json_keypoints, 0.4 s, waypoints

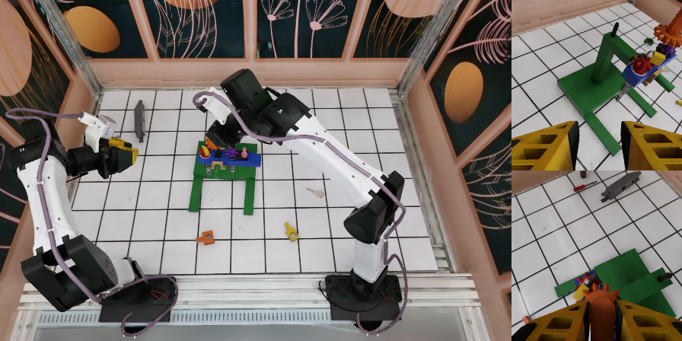R 316 85 310, 34 62 -71, 87 -49 0, 18. L 281 290 283, 54 -70 -47, -68 -69 25, 29. Camera -167 -5 967, 49 -1 -87, -1 -100 1
{"right": {"points": [274.9, 10.7, 395.3, 299.8, 94.1, 310.5, 332.8, 75.7, 310.5]}, "left": {"points": [215.9, 373.7, 338.8, 264.3, 273.1, 288.6, 297.2, 306.6, 276.5]}}

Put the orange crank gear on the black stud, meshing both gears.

{"right": {"points": [277.1, 6.3, 382.3, 307.7, 85.2, 296.6, 325.3, 75.7, 296.5]}, "left": {"points": [216.0, 373.7, 338.8, 264.1, 272.8, 288.7, 297.5, 306.8, 276.5]}}
